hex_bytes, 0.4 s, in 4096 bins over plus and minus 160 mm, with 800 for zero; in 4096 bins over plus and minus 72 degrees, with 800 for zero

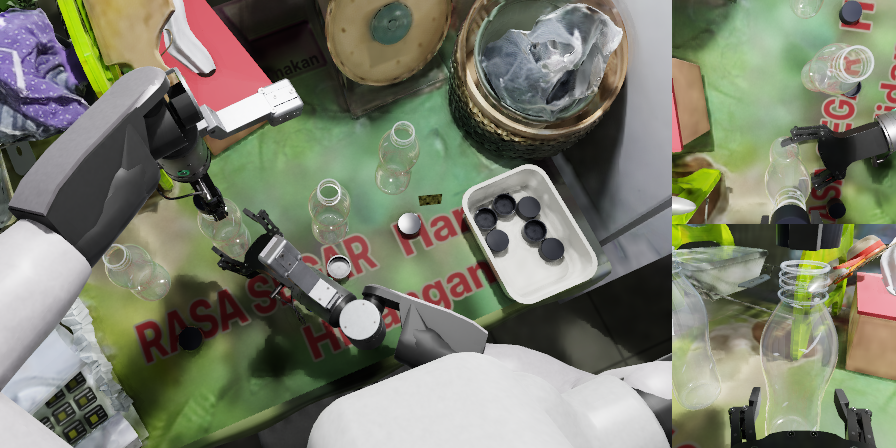R -160 1011 281, -78 21 59, 60 -1 80, 70. L -175 869 295, 1 100 0, 52 0 -86, 40. Camera 1104, 0 96 28, 100 0 0

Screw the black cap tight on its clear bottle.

7DA7FA89A7FF7FC8030068007F7813800801800FFF
